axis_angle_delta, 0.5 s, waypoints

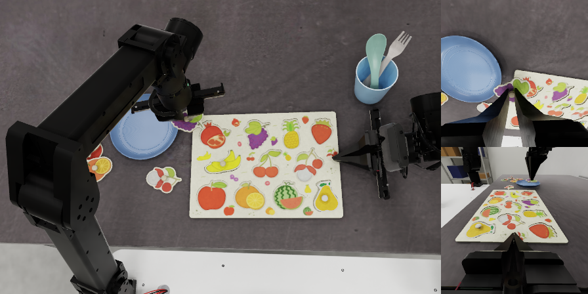R 266 -110 13, -3 93 -37, 100 3 0, 0. L 335 186 64, 0 1 -100, 19 -98 -1, 11. Camera -3 1 842, 33 14 -93, 4 -99 -13

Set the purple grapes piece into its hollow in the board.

right position: 0.0 -0.3 -0.8; rotation: -0.98 0.02 -0.22 2.3
left position: -1.0 -9.2 -0.5; rotation: -0.01 -0.01 1.00 62.1; gripper: 0.0
